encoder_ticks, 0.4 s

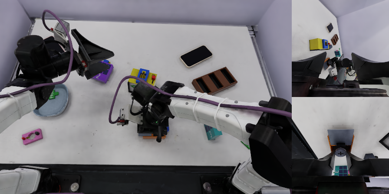R joints 51 104 69 -50 -6 -38, 199 -58 36, -2 16 -99, 100 0 -2, 39. L joints -7 82 45 24 47 -63, 355 118 226, 58 -80 -16, -17 -31 93, 95. Camera -2 8 698, 44 -3 -90, 0 -100 3
2631,3229,2837,1480,1975,1617,39,1973,2980,2561,2320,2578,1336,95

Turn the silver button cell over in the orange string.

2581,3105,2865,1507,1856,1882,0,1973,2980,2561,2320,2578,1336,95
